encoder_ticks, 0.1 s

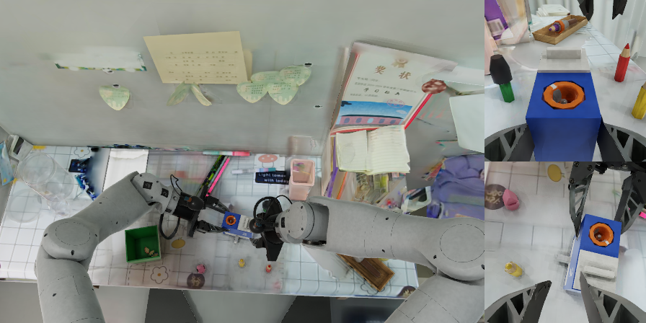R joints 19 -48 -50 -115 62 16 14, 348 -35 128, 10 50 -86, 99 0 11, 29. L joints 24 -59 27 -53 -67 -34 -58, 397 29 61, -18 -89 -43, -98 20 0, 44. Camera 66 -32 1227, 41 2 -91, 4 -100 -1
2261,1499,1474,743,2753,2232,2207,29,2325,1378,2352,1447,1286,1658,1384,44

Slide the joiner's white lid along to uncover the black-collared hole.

2224,1552,1470,777,2763,2152,2210,30,2325,1378,2352,1447,1286,1658,1384,30
